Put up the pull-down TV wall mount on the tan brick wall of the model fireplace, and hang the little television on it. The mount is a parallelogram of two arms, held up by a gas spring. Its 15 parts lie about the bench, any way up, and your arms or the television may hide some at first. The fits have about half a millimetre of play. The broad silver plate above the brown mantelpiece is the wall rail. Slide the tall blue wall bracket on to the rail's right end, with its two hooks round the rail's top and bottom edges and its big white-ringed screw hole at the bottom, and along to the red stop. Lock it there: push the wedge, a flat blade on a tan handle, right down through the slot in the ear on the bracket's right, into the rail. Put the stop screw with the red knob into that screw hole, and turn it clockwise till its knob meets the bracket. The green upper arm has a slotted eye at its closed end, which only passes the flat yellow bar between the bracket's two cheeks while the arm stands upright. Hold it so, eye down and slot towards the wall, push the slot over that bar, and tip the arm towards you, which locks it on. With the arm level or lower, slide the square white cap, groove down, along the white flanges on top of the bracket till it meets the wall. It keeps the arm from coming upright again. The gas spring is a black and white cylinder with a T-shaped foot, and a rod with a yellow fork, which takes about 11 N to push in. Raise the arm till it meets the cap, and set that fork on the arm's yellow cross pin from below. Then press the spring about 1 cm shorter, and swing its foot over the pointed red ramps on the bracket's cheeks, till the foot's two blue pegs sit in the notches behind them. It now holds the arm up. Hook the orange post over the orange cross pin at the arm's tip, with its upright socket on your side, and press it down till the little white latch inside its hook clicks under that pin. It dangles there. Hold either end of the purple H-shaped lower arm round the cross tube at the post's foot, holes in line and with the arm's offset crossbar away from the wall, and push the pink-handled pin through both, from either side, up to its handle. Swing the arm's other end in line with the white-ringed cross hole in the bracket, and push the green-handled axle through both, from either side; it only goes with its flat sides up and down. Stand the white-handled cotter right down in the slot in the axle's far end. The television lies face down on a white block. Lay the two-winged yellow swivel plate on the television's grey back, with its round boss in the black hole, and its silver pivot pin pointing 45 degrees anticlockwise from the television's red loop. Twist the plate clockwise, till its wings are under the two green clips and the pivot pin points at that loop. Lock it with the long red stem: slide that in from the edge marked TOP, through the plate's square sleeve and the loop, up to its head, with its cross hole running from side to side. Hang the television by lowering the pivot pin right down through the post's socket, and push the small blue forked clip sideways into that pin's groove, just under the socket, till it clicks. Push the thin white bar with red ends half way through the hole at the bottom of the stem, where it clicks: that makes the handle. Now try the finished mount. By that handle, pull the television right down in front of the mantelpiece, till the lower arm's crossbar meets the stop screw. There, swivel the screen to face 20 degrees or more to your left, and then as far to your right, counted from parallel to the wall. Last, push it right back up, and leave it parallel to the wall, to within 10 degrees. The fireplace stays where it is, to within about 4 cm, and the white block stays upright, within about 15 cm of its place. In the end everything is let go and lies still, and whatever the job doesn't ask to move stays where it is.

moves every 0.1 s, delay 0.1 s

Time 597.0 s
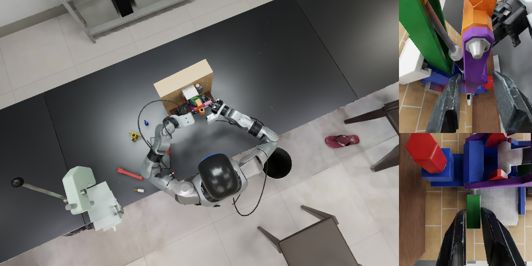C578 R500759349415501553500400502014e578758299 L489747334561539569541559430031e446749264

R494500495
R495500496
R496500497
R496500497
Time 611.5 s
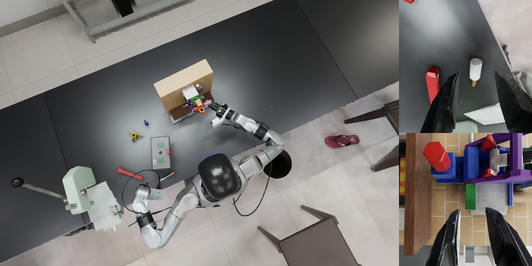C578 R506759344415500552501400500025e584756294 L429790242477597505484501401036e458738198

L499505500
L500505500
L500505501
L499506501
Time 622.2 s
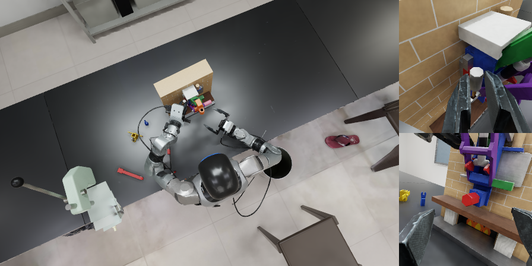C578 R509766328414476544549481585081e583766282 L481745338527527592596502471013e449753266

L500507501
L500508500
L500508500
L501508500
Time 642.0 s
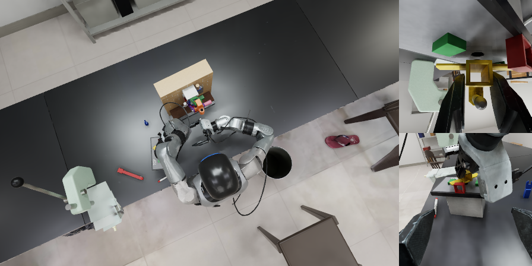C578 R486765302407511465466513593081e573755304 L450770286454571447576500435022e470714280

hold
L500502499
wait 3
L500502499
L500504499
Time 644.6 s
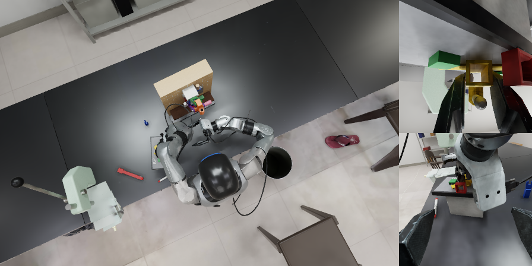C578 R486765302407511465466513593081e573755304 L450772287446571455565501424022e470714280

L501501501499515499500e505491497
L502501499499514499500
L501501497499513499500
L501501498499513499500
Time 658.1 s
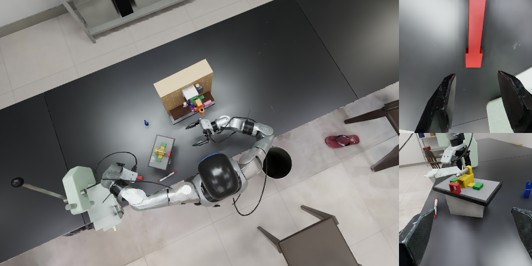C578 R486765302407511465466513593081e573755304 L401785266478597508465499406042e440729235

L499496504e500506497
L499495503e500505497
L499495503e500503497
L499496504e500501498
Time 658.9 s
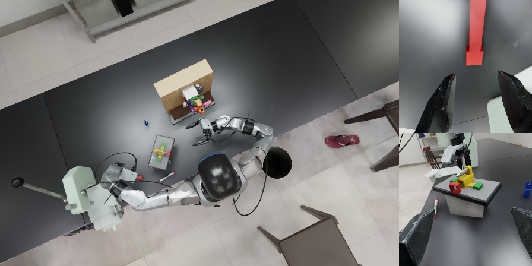C578 R486765302407511465466513593081e573755304 L401785266478597509464500407042e439732235

hold
hold
hold
hold
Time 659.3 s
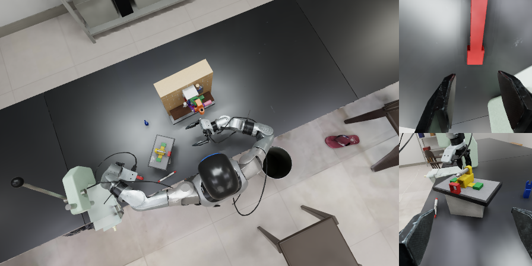C578 R486765302407511465466513593081e573755304 L401784267478597509464501407042e439732235

hold
L499504500
L498508500500499501500
L496510500
L496510500
L496507499
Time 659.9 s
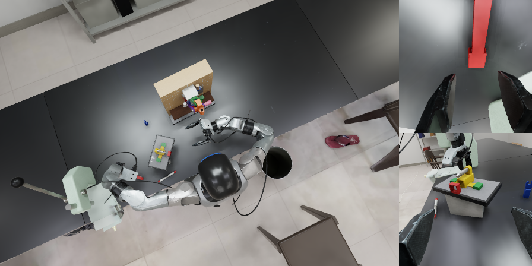C578 R486765302407511465466513593081e573755304 L401787267478597510465502406042e439732235

L497507497
L497507498
L497508498
L497508498
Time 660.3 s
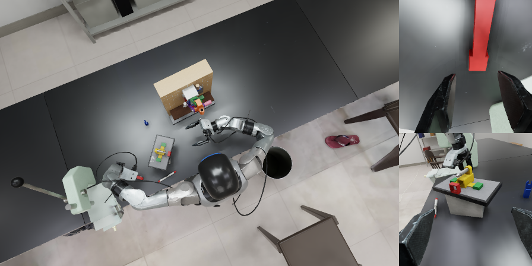C578 R486765302407511465466513593081e573755304 L400789268477597510465502406042e439733235

L497507497
L498507497
L498505497
L498505498
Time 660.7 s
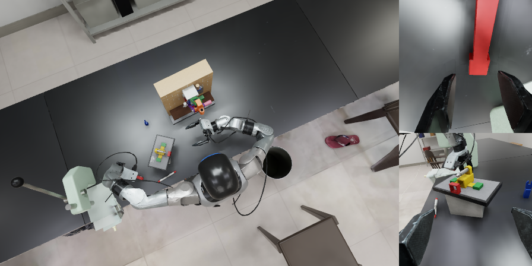C578 R486765302407511465466513593081e573755304 L399791268477597510465502406042e439734236

L498506499
L498507498
L497507497
L497507497
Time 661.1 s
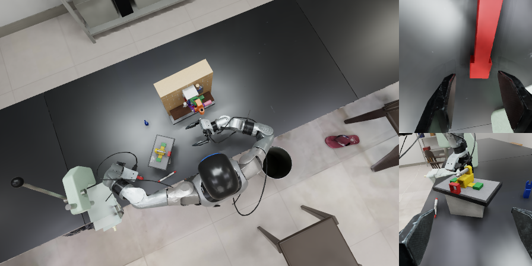C578 R486765302407511465466513593081e573755304 L399792268477597510465502406042e439735237

L497507497
L498507496
L498505497498500501468
L499503498498500501468
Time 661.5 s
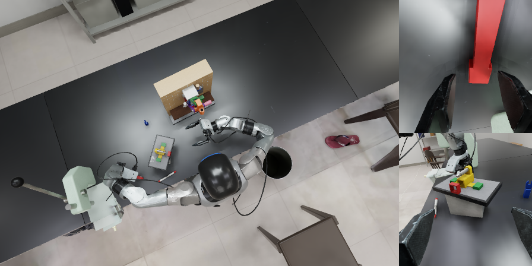C578 R486765302407511465466513593081e573755304 L399794268477597510465502406036e439736237

L499502498498500500481
L499501498499500500490
L499501498498500500490
L500502498498501500490
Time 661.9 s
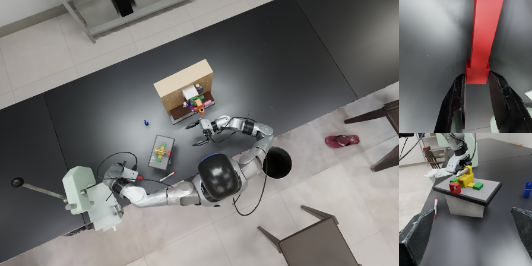C578 R486765302407511465466513593081e573755304 L399794268477597510466501406022e439736238

L500501497
L499501498
L500501498
L499501497
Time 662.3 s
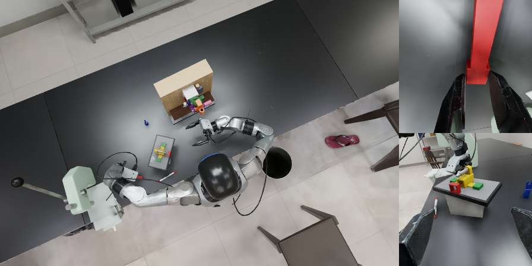C578 R486765302407511465466513593081e573755304 L399794268477597509465501406022e439736238

L500502498
L499502497
L499501497
L499501497
L499501497
L499501497
L499502497
L499501497
L499501497
L499501497
L499501497
L499501497
L499502497
L499502497
L499501498
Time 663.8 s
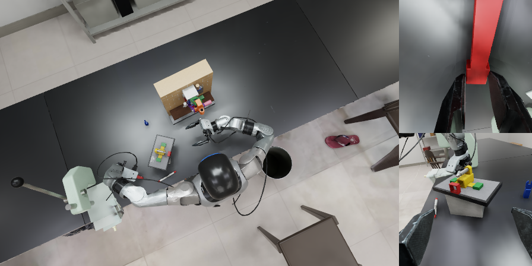C578 R486765302407511465466513593081e573755304 L399794268478597510465501406022e439736238

L499501498
L499501498
L500501498
L500501498
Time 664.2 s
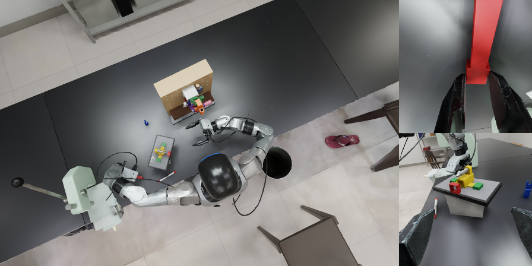C578 R486765302407511465466513593081e573755304 L399794268478597510465501406022e439736238

L500501498
L500501498
L500502498
R498502500505500501500 L500494498
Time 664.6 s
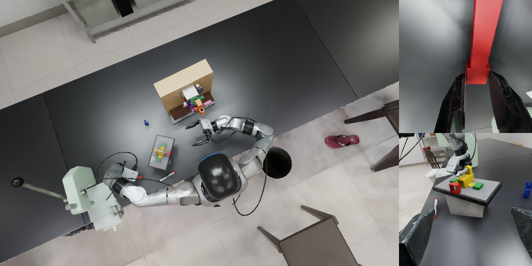C578 R486765302407511465466513593081e573755304 L399794268477597509465501406022e439736238

R497503500509501502500 L500487498
R495505500516501504500 L500483499
R494506499521502505500 L501483500
R492508498526502507500 L500487500
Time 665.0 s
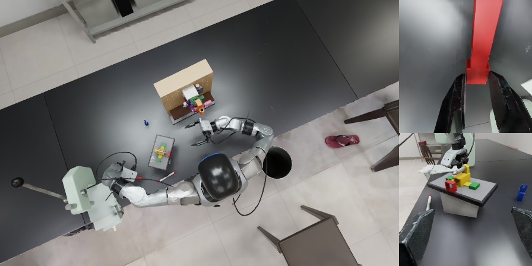C578 R485765302406513468468500595081e572756304 L399790267477597508464499407022e439734238

R492509497529502508500 L501491500
R491509497530502508460 L500495501
R492510498531502508460 L501497502
R491510498531503508464 L500498502
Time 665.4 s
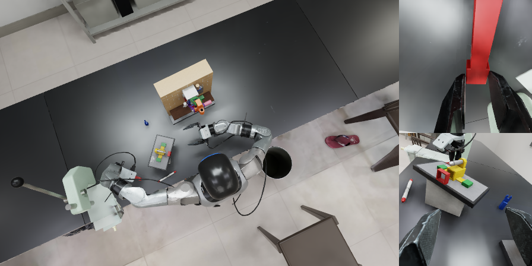C578 R482768302404514475472466590059e571759303 L398787267477597508465499406022e439733238

R492511498531503508483 L500499502
R492510498531502508493 L500499502
R492511498531502507500 L500499502
R491511497531502507500
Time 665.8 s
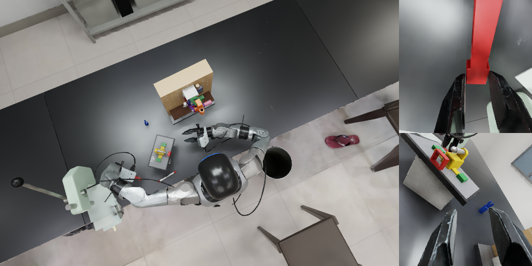C578 R479771303402512484480433571032e569762302 L398787267477597508465499406022e439733238

R491511497531503507500e493503501
R492511497530503508500e493503501 L500500502
R492511497530502507500 L500500502
R492511498527502506500
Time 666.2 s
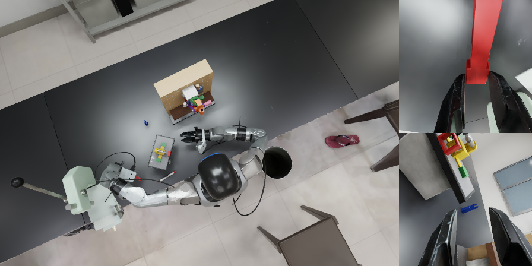C578 R476774302401507491490410543032e567763302 L398787267477597508465499406022e439733238

R492509497525502506500
R494507498521502505500
R495507498519502504500
R496506498515501503500
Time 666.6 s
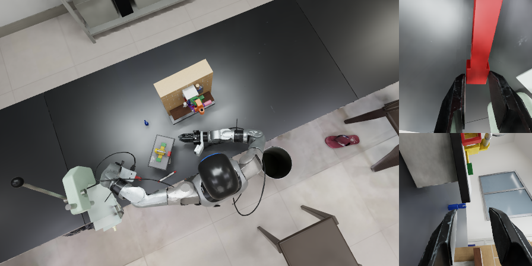C578 R473776303400501495498401515032e565765302 L398787267477597508465499406022e439733238

R497505497512500503500
R498505497507500501500
R498503497505500501500
R499502497
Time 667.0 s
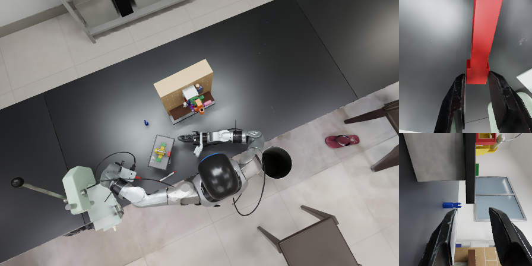C578 R472778302400499496501400502032e564766301 L398787267477597508465499406022e439733238

R499502497
R499502496
R499502496
R500501496
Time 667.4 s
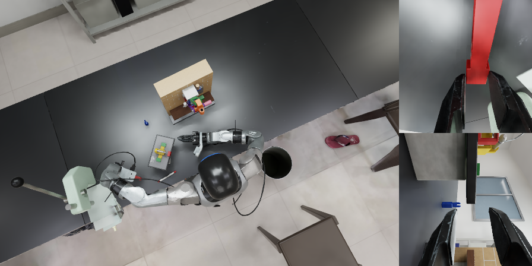C578 R472778302400499496501400501032e563766301 L398787267477597508465499406022e439733238

R500501496
R500501496
R500501496
R500501496
R500501496
R500501497
R500501498
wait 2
R495500498
R492500498
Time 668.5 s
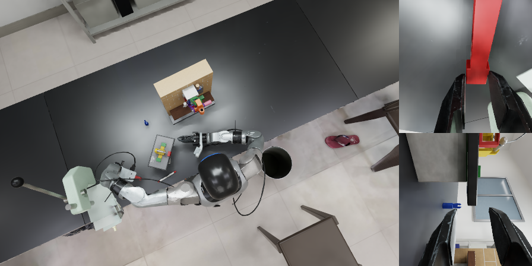C578 R472778302400499495501400501032e563767301 L398787267477597508465499406022e439733238

R490501499499501499500
R491501500
R494501500
R494501501
